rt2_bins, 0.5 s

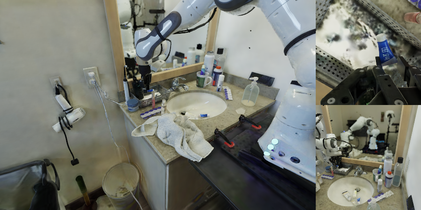R 675 203 92, 0 -2 -100, -58 82 -2, 30. Camera -99 616 512, 72 -46 -52, -55 -84 -1

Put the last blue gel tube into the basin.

0 128 128 126 129 129 127 255
